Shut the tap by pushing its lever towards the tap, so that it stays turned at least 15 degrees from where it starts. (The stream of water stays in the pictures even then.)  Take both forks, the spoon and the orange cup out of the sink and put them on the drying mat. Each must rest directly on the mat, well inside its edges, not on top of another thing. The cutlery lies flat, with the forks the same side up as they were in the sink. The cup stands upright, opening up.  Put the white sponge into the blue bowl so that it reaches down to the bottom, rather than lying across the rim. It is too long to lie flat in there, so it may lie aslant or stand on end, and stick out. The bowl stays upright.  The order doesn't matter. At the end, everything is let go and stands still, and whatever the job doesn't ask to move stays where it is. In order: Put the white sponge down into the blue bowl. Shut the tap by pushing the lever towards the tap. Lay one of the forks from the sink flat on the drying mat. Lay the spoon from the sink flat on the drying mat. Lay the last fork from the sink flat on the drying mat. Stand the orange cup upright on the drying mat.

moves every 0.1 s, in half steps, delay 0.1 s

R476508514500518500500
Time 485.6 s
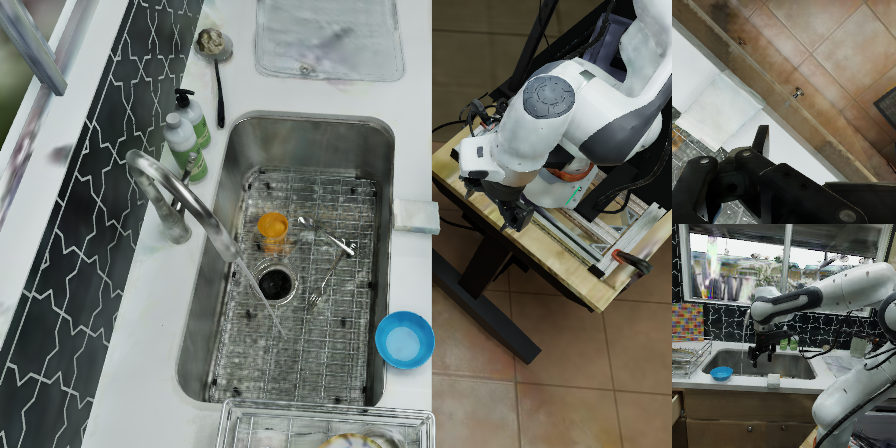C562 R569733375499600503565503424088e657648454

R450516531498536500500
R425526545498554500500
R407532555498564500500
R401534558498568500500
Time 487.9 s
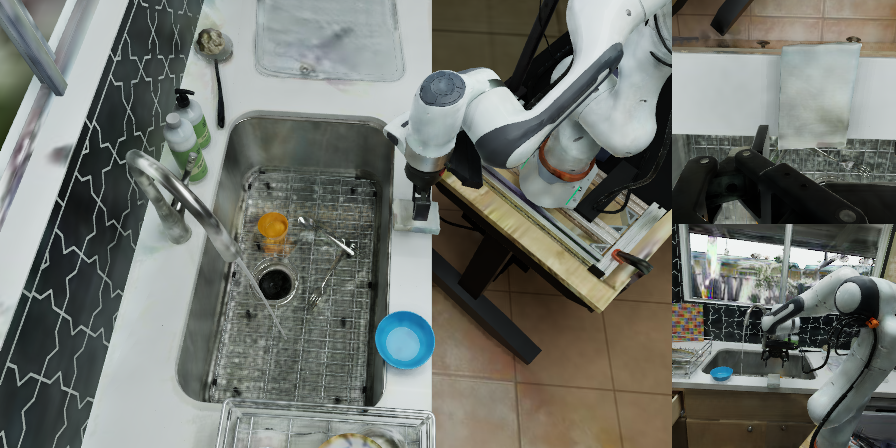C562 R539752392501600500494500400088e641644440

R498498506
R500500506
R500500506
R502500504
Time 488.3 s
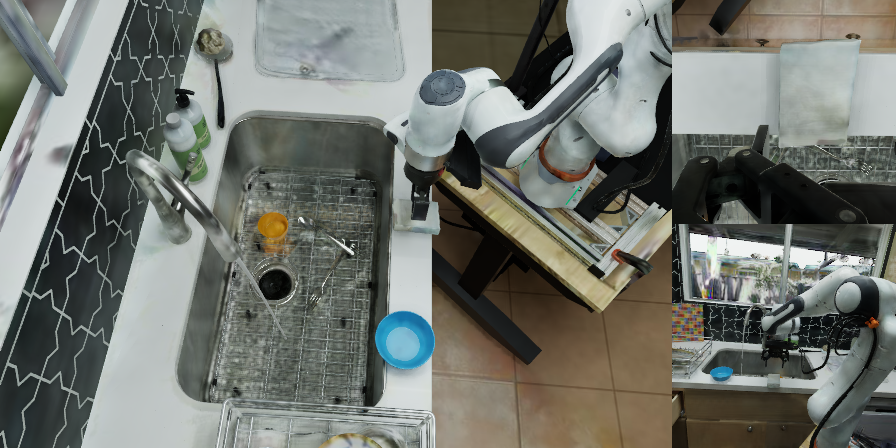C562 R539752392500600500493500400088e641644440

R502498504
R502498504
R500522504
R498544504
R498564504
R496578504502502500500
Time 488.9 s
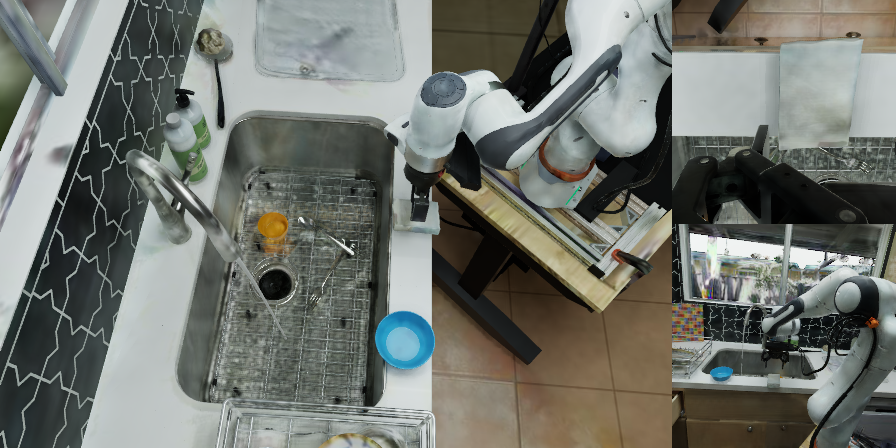C562 R539755392499600499493499400088e640644440

R496576504
R496572502
R496560502
R496554500
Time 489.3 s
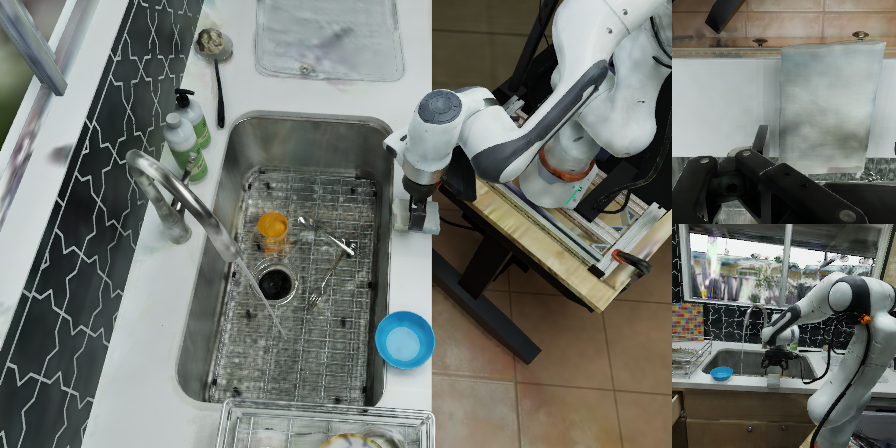C562 R539766393499600500492500400088e636644437

R496536500
R496520500
R496510500
R496504498
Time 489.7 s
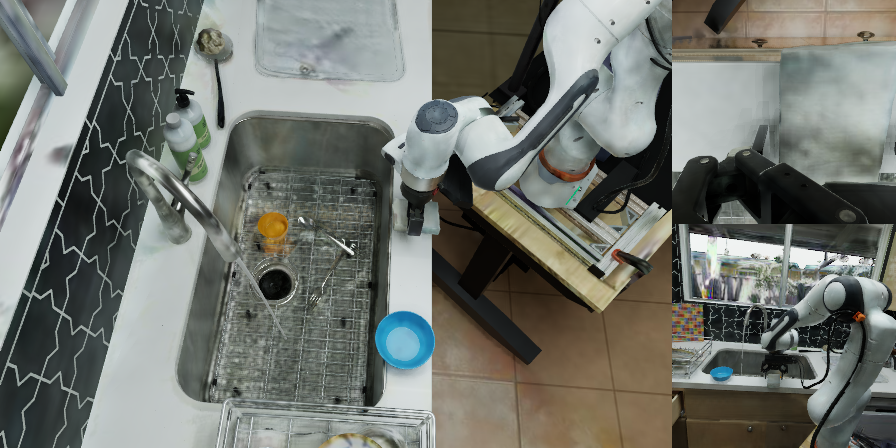C562 R539771393500600500492500400088e633644436

R496502500500500498460
R498504500500500498460
R498504500500500498460
R498504500500500498460
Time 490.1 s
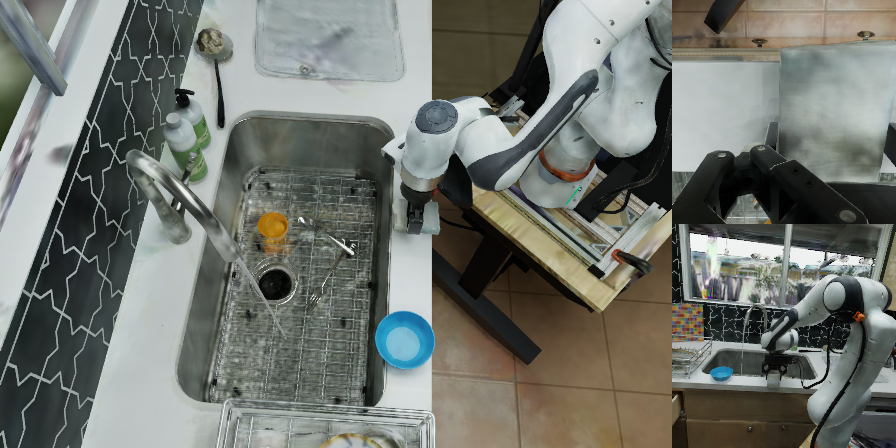C562 R539771393499600500492500400070e632644435

R498504500500500498460
R498504500500500498460
R498504500500500498460
R498504500500500498460
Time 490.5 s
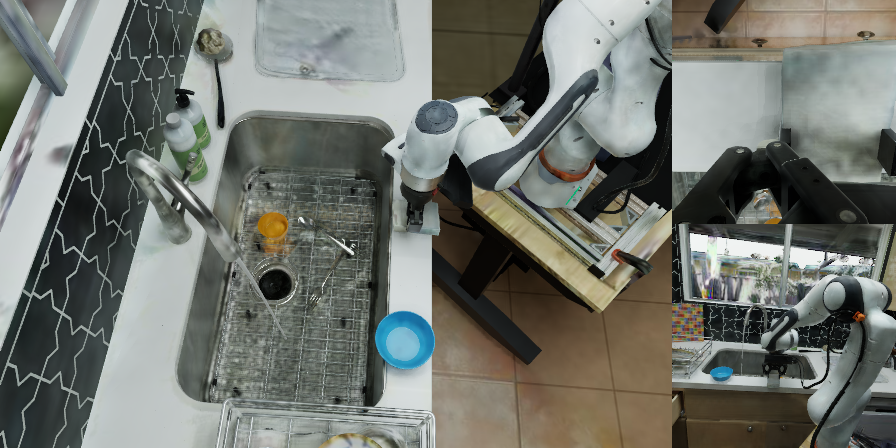C562 R539771393499600500492500400060e632644435

R498502498
hold
hold
hold
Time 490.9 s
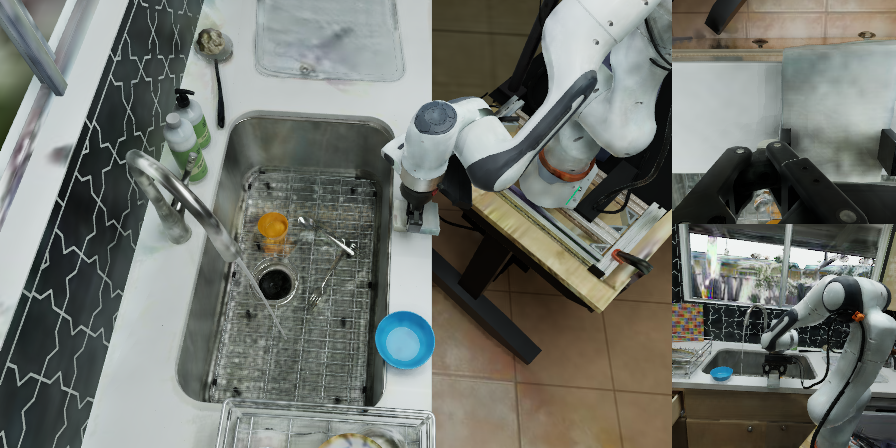C562 R538771393500600500492500400060e632644435

hold
hold
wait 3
R502464500498498504490
R502430500498494508490
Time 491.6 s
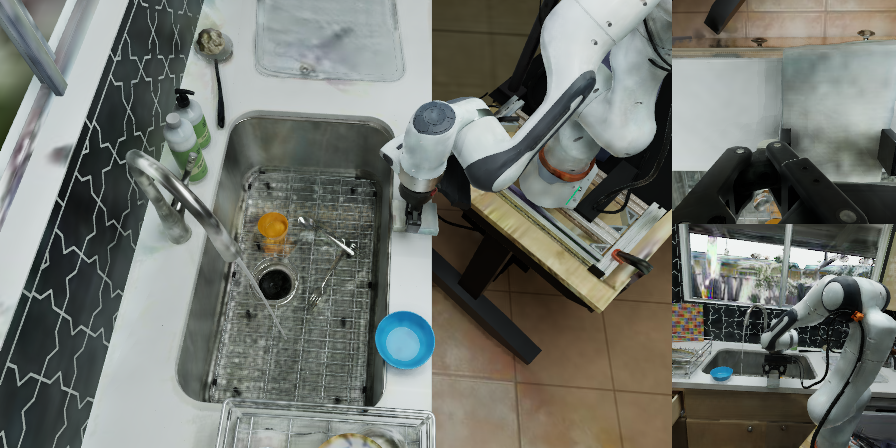C562 R538771393500600500492500400060e632644435

R502388492498490516490
R504356486498488522490
R499362446498482532490
R495380414501478540490
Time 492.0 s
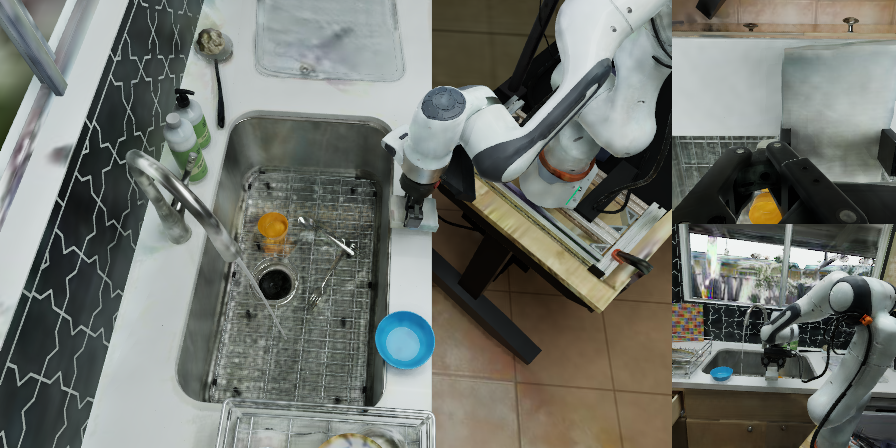C562 R535758389493600497495497400060e638644438

R488422376501476542490
R478454348501478546490
R469476334499480546490
R463484327497480546490
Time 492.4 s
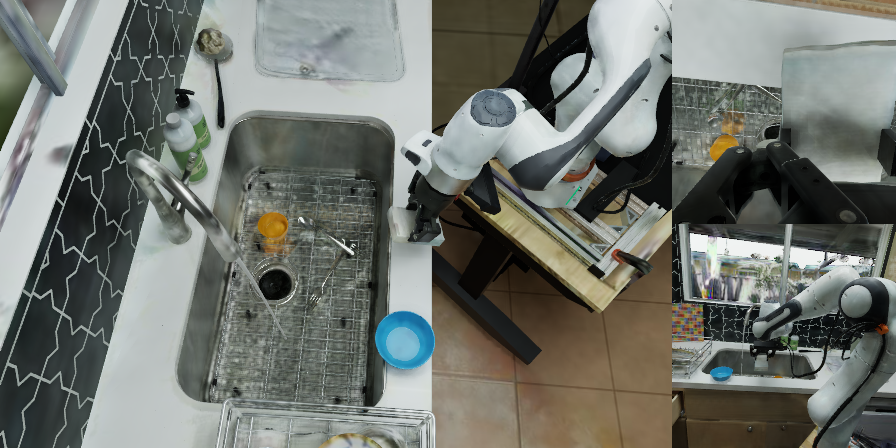C562 R533745371472596494508496400060e644644438

R457486323495480546490
R453486319495478546490
R449484325495480544490
R449484327493480542490
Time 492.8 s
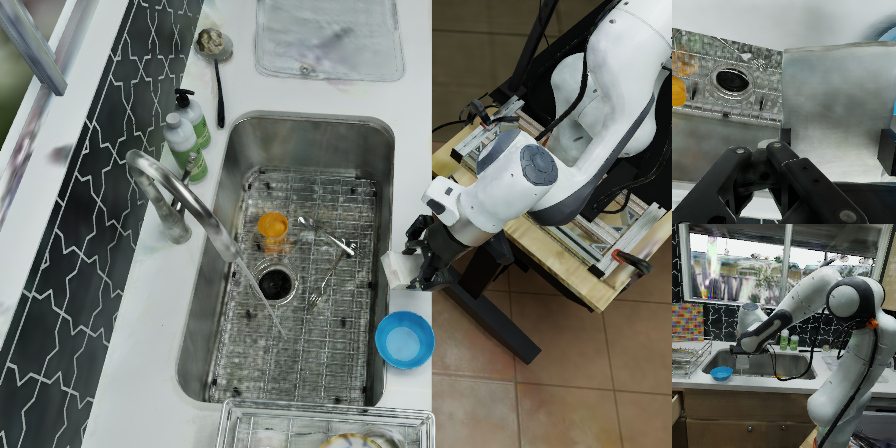C562 R529743345452587489520498402060e637645430

R456496349493482534490
R462510367492484528490
R473528410492490518490
R483540444494492510490
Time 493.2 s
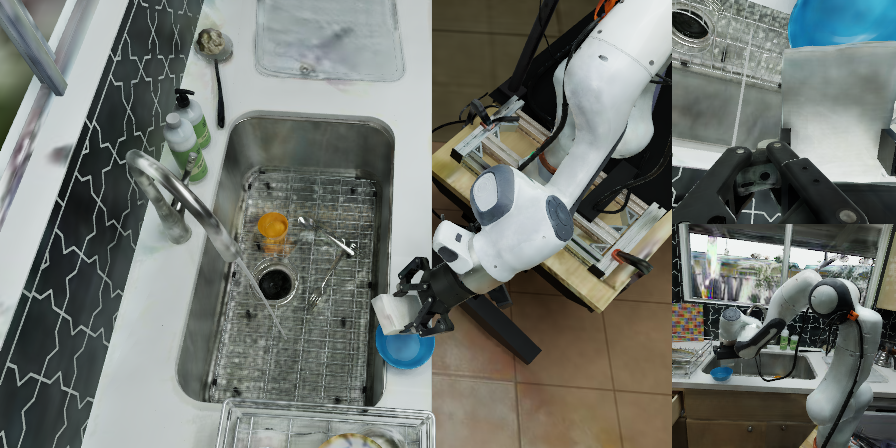C562 R523743325438577484528502404060e625646422

R492530470494494506490
R500512480496496504490
R504498484496496504490
R506490486496496504490
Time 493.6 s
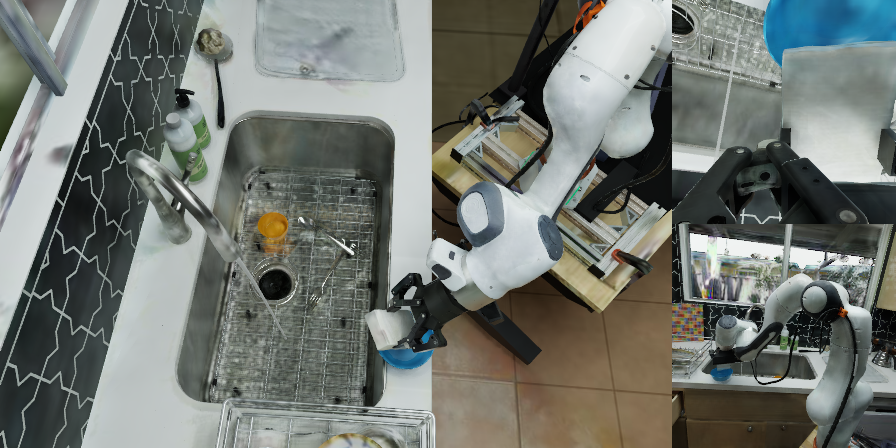C562 R521748321437576482528501404060e618648419

R508490490496496504490
R508492490496496504490
R510494492496496504490
R510494492498496504490
R510494492498494504490
R510494492498494504490
R510494492498494504490
R510494492498494504490
R510494492498494504490
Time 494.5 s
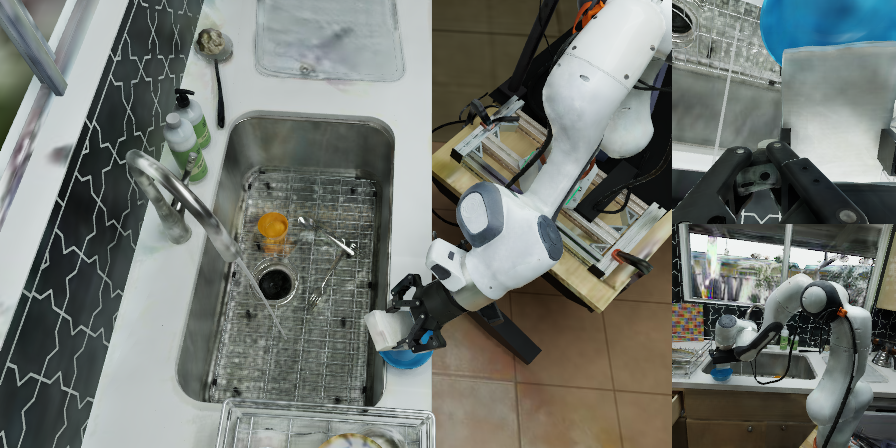C562 R521748320437576482528501404060e618648419

R508496494
R508498498
R506498500
R506500502
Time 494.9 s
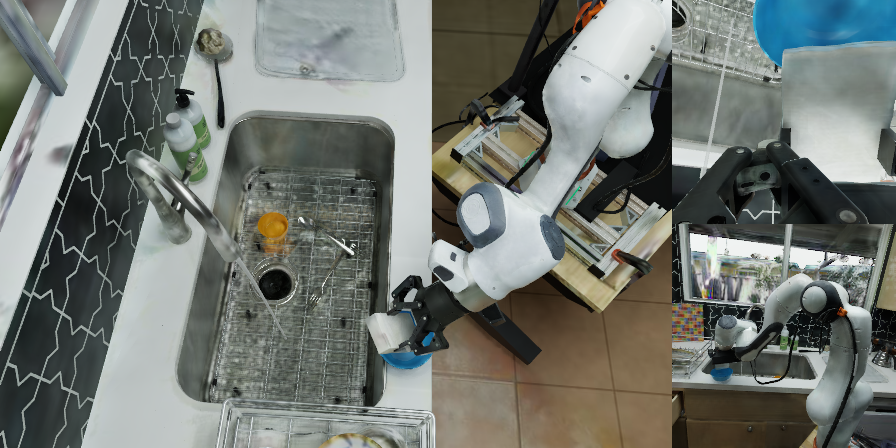C562 R521747319437575480530500405060e618648419

R506500502
R504500504
R504500504
R504500504
R504500504
R504500504
R504500504
R504500504
R510520502
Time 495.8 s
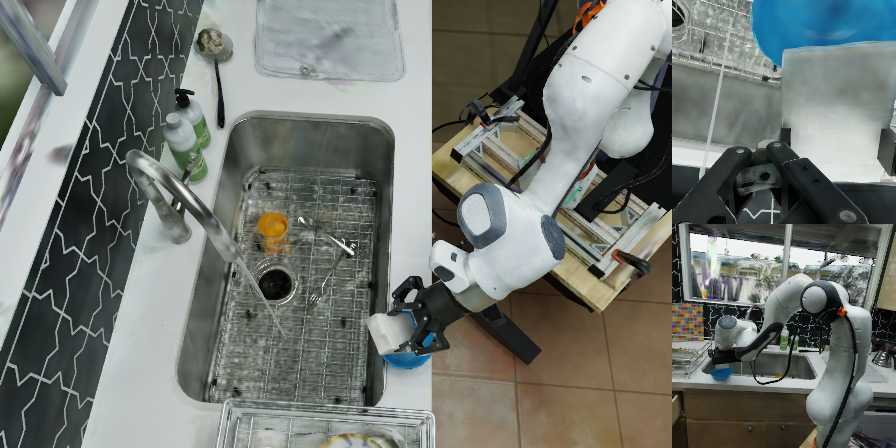C562 R521747319437575480531500405060e618648419

R514542498
R512554498
R510560494
R504556490
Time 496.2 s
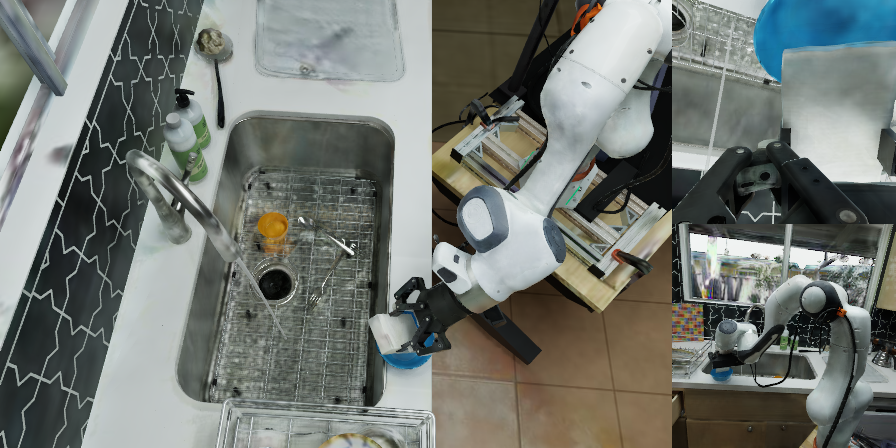C562 R523752320436574480530501405060e617649419

R502550490
R500534488
R498518488
R496506488498500500529
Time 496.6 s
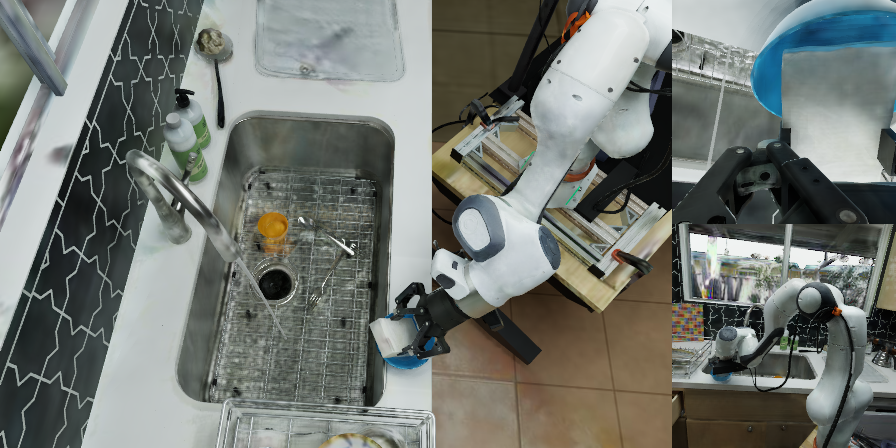C562 R524758320436575480530501405060e614650417

R494502488498500500529
R494500488500500500529
R494502488500500500521
R494502488500500500512
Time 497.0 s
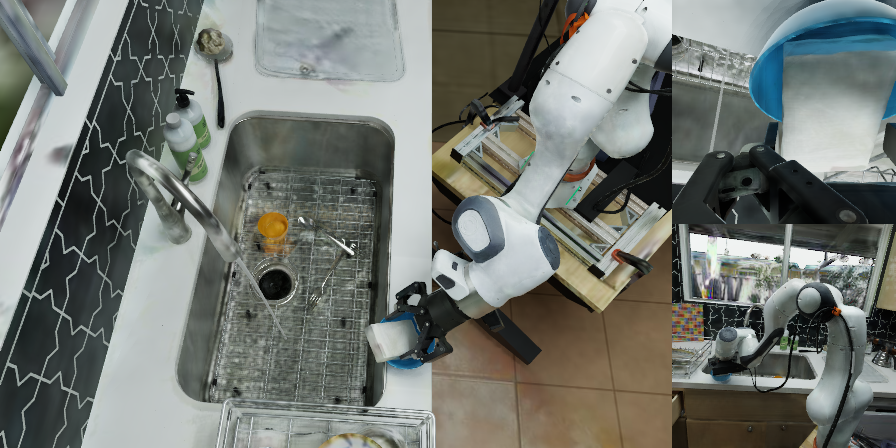C562 R524759320437575480530500405081e614650417

R494502488
R492502490
R492502490
R494502490
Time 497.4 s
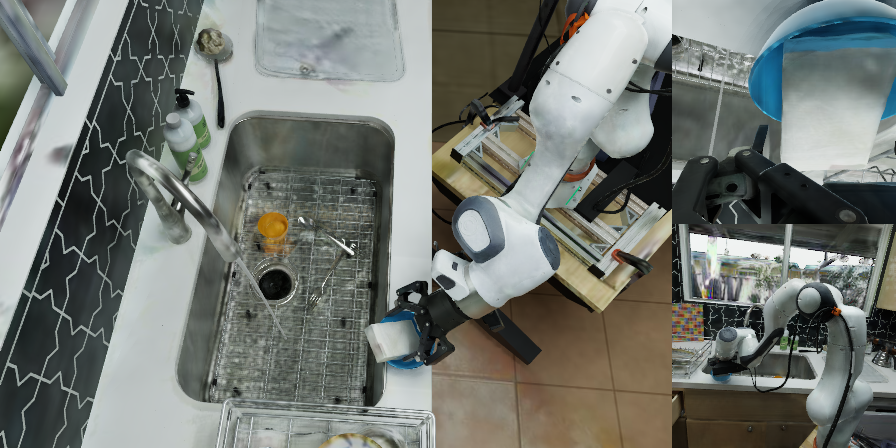C562 R524759320436575480530500405088e614650417

R494502490
R494502490
R494502490
R494502490
R494502492
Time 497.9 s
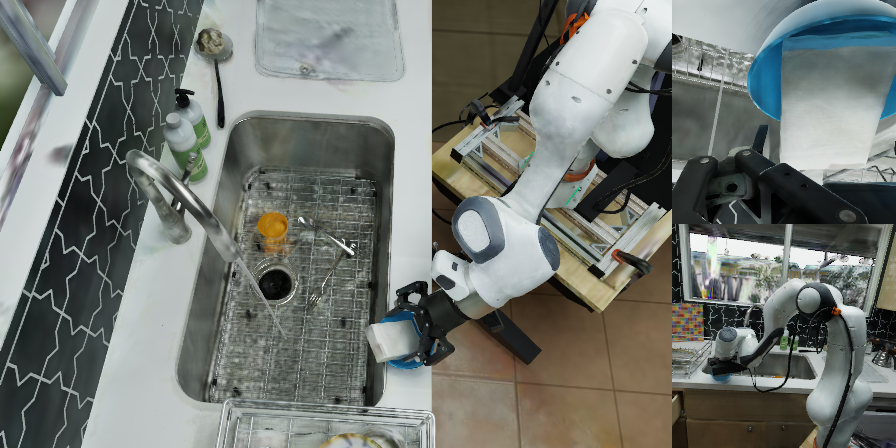C562 R524759319436575480530500405088e613650417

R496502494
R496502498
hold
hold
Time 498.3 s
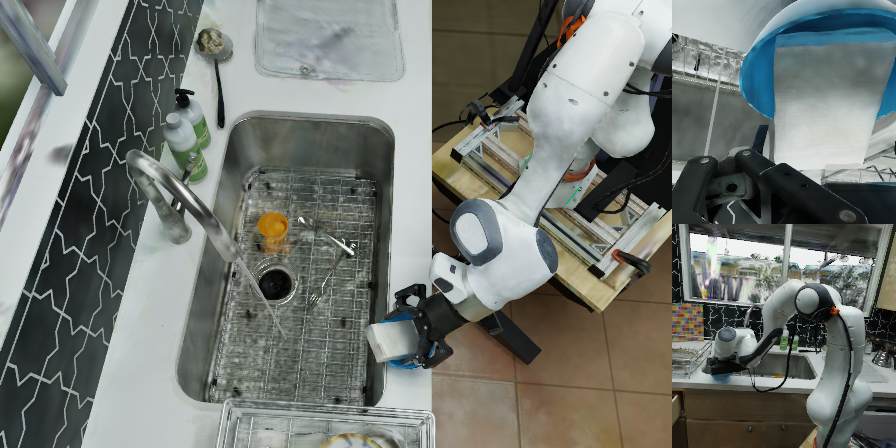C562 R523759318437575479530499405088e612651416

hold
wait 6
R514466506
R526434510
R532396528
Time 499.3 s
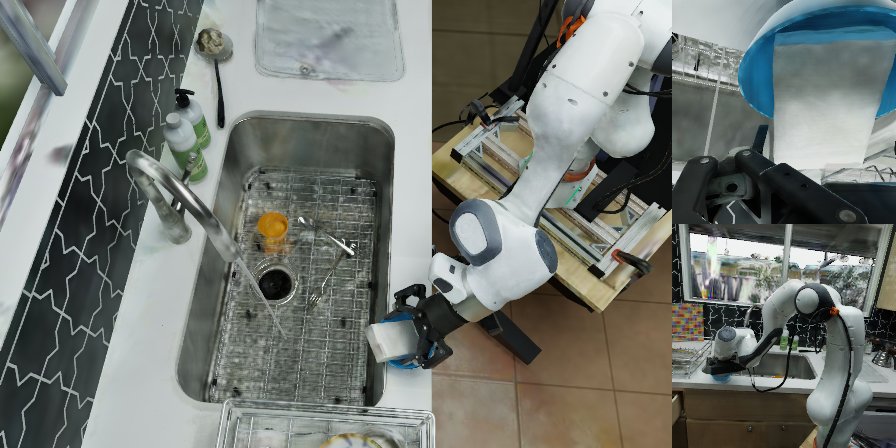C562 R523758318437575479530499405088e614650417

R535372549
R503394596
R468426637
R434460663
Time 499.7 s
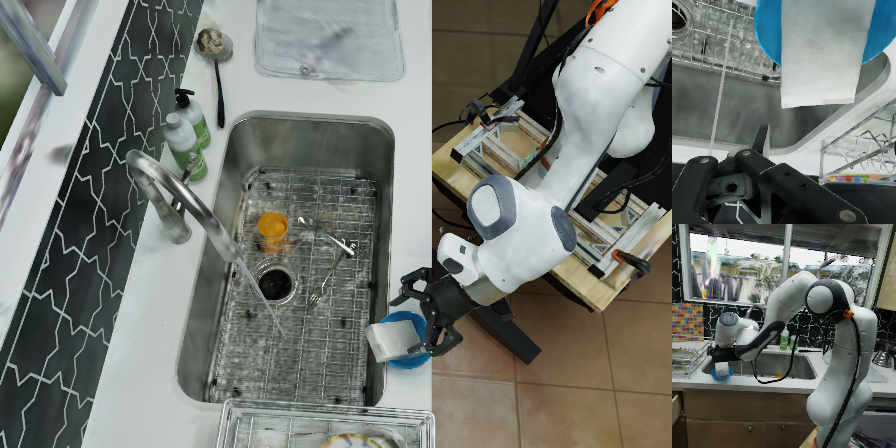C562 R524742322437575480530499405088e624647422

R415482669
R406492663498504500494
R404494651498506500494
R404494641498512502486
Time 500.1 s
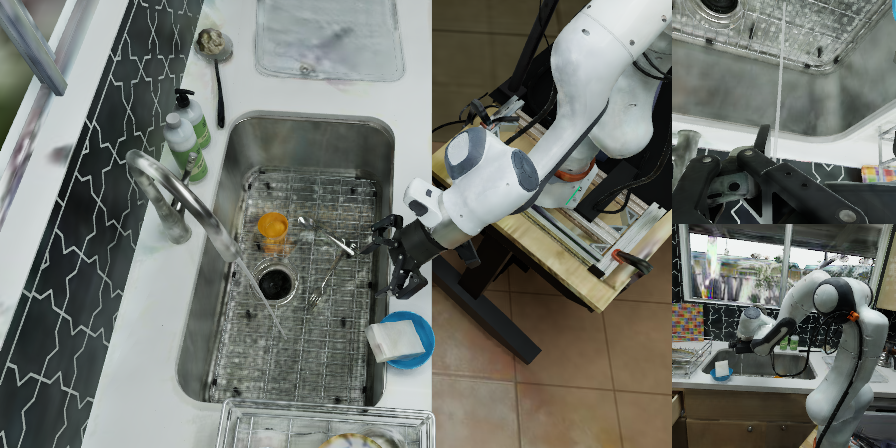C562 R509738347435574483527501404084e628645428

R400494634498516502490
R394498628498522502479
R384502622498526502486
R372502616498528502475
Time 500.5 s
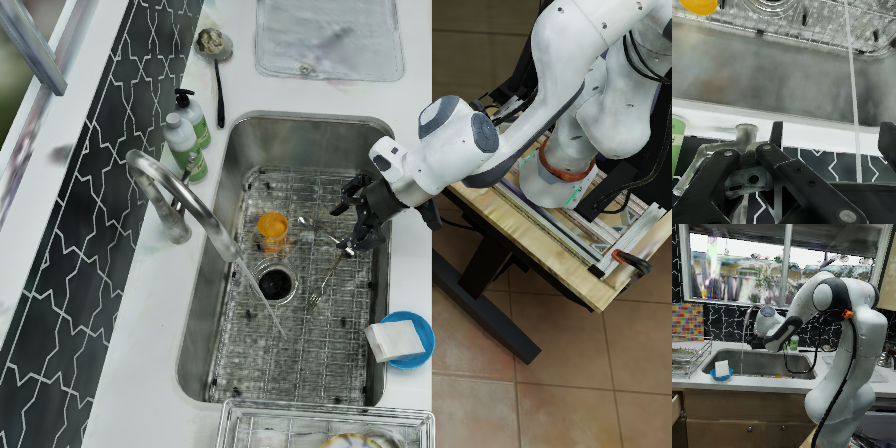C562 R494736369433574490516501401065e625645430

R364504616498532504485
R360506618500534504473
R358508620500536504481
R358506622500536504475
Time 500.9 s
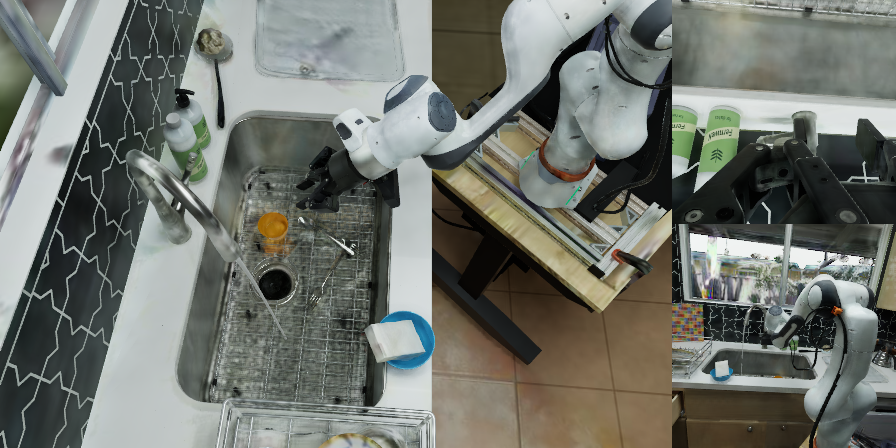C562 R476736388431573501500501400037e616647431

R356506622500538504485
R358504618500538504474
R362504614500536504483
R369506590500528504486
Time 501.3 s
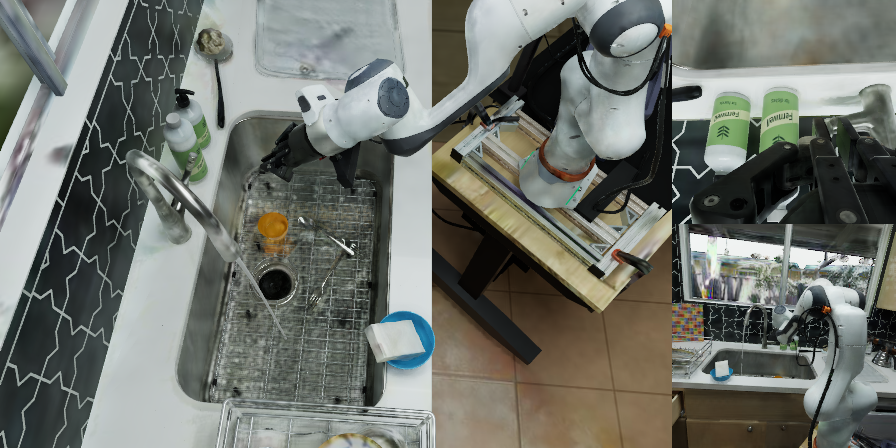C562 R457736408432572514482501402009e604651431

R377510568498522502500
R397512538496514502500
R412512517496508500500
R440510507
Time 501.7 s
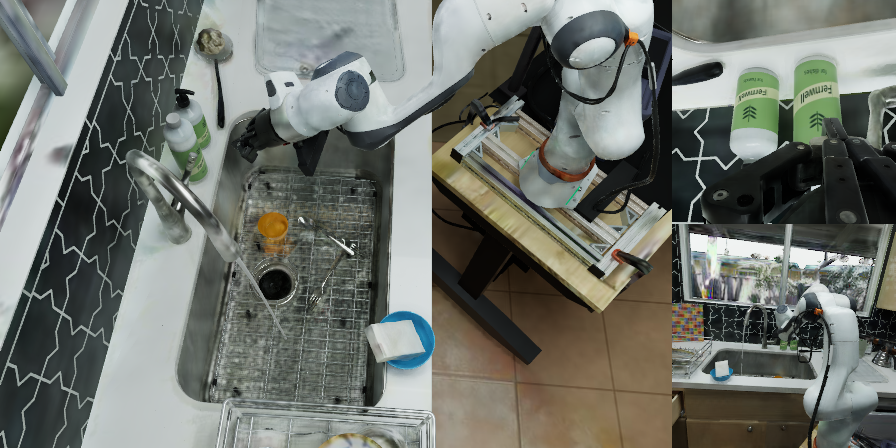C562 R441736418432570520471500404000e593657431

R462508505
R480506504
R488504506
R494504504
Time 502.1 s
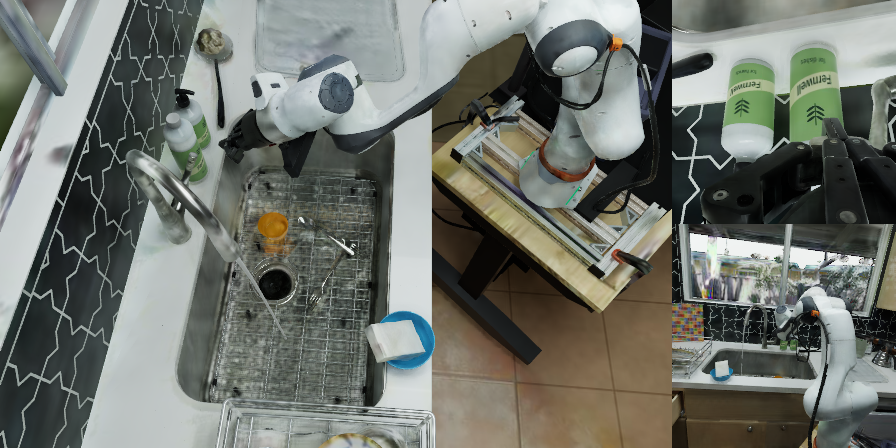C562 R436737418432570521470500404000e588660430

R498504504
R500506502
R500506502
R500506502
R500506502
R500506502
R500506502
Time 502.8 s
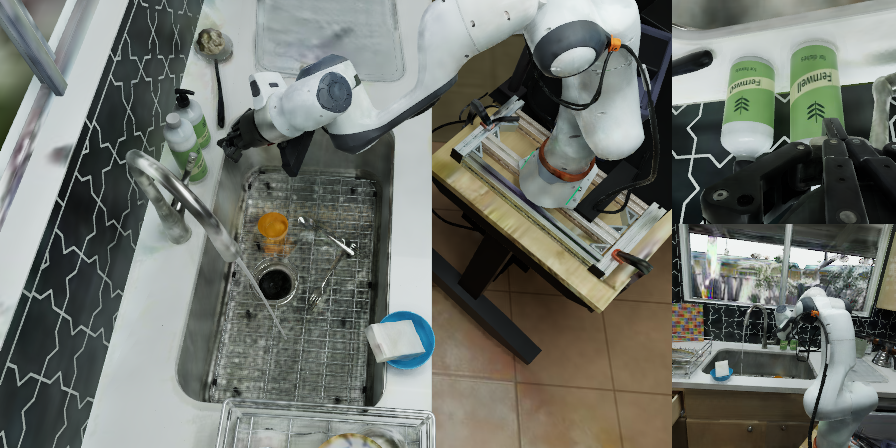C562 R435737418432570521470500405000e588661430

R500506502
R500504502
hold
hold
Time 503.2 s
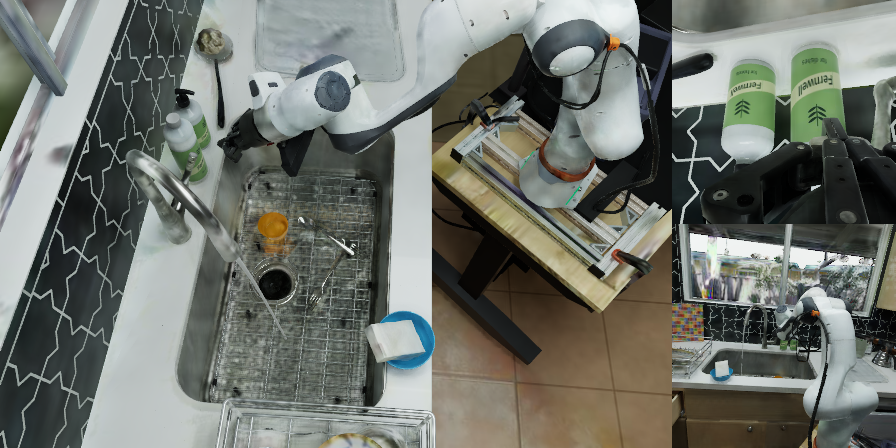C562 R435737419432571521470500404000e587661431

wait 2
R478502496
R456502491
R434504487
R422508483
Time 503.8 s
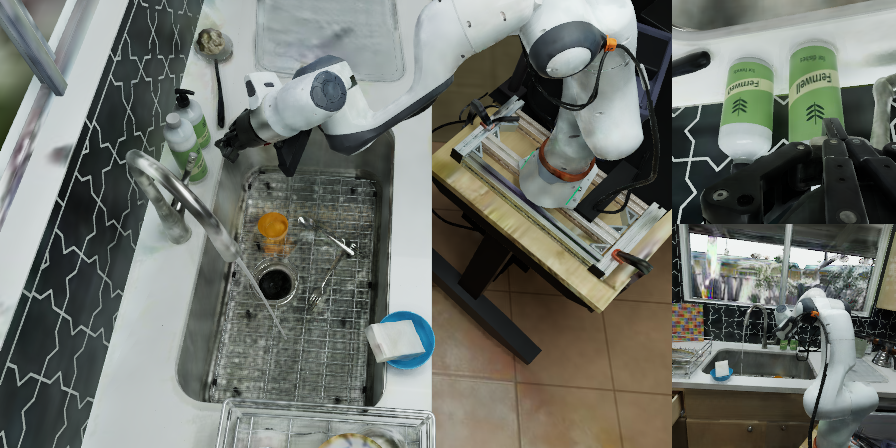C562 R433737418433571521470500405000e585662430

R424508475
R431506467
R445502457
R457496451
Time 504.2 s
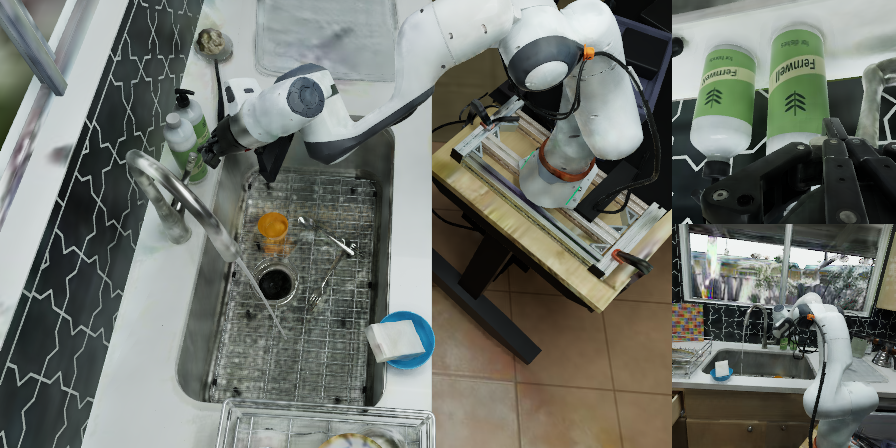C562 R424738415433572521470500405000e579669429

R465494445
R469490438
R471490438
R473492442
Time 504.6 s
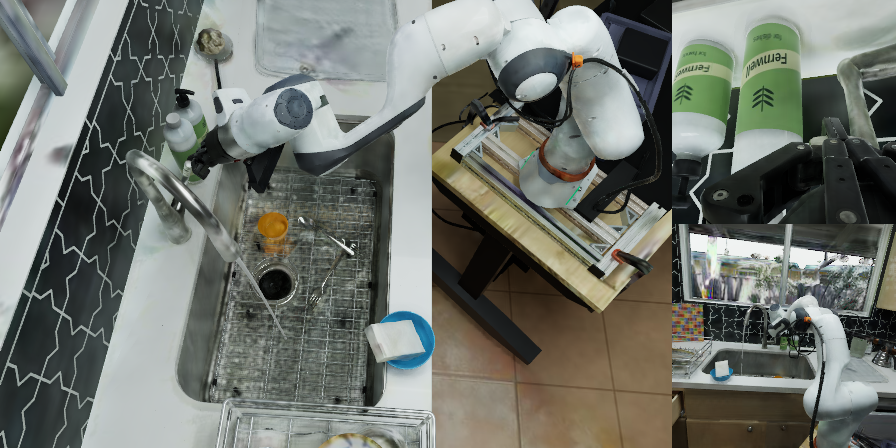C562 R420738408433572521470500405000e575673427

R479494458
R484496472
R490498484
R492498490
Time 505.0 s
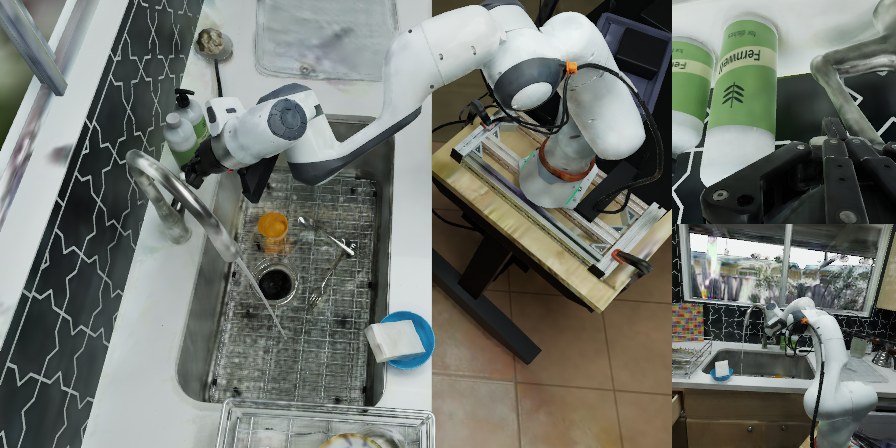C562 R418738403433572520470499405000e573676425

R496498490
R496498490
R498498490
R498498490
R498498490
R498498490
R498498490
R498498492
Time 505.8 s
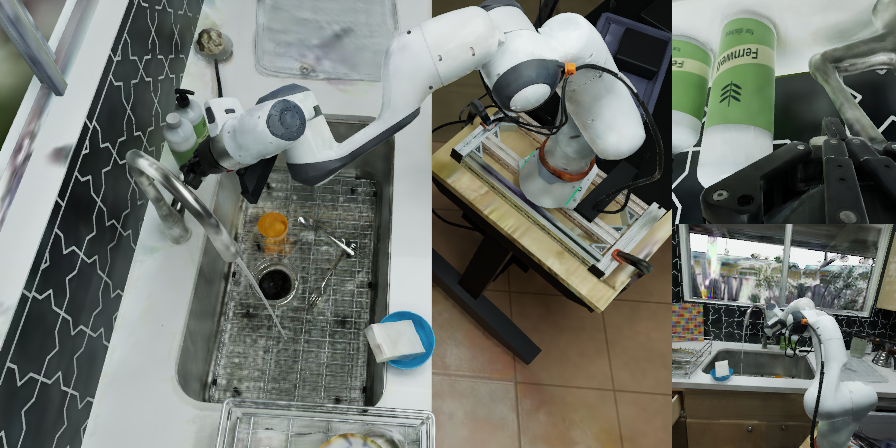C562 R417738403433571520470499405000e572677425

R498498494
hold
hold
R500498504
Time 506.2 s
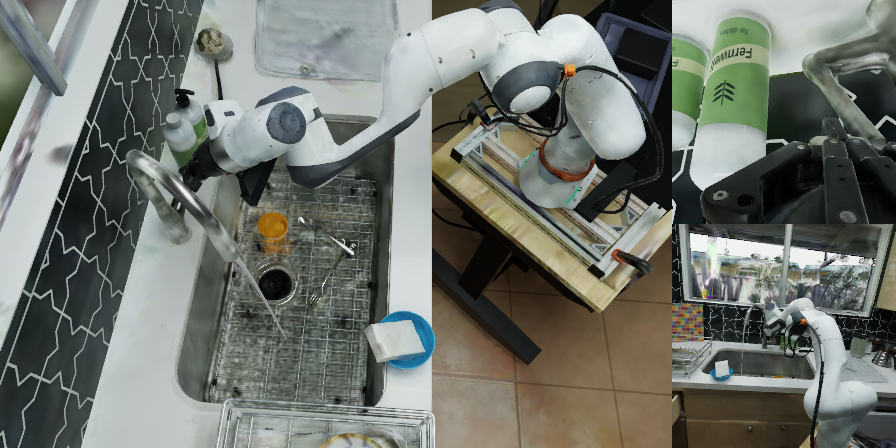C562 R417738402433571520471500404000e572677424

R500498504
R500500504
R500500504
R500500504
R500500504
R500500504
R500500504
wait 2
R524498510
R548496519
R586500523496498486500
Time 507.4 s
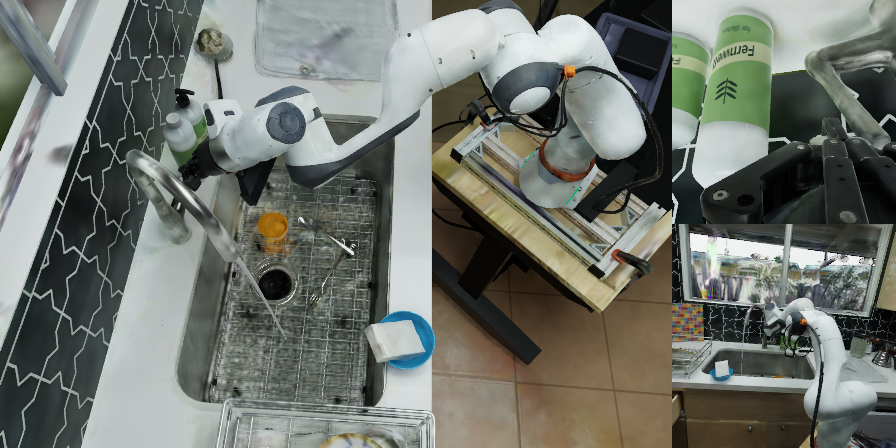C562 R417738403433571521470500404000e573676424

R618504524492494474500
R640510520487488458500
R654518516487484446500
R652530508487482440514
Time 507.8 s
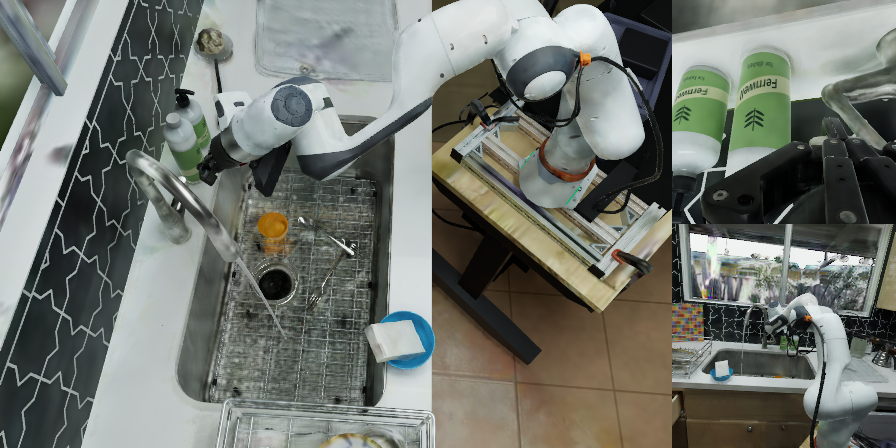C562 R428740405443580517471500404000e578670427

R646542502487480438506
R634556496489480438510
R624566496489480438500
R612572496489482440514
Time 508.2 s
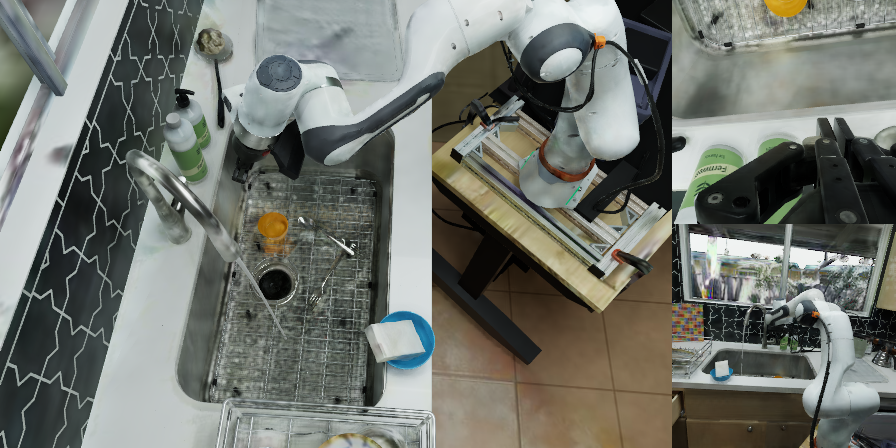C562 R448747406471595508479501402011e581666431

R600572494489484440509
R582570495489486444513
R568568495489486448506
R548554497489490458508
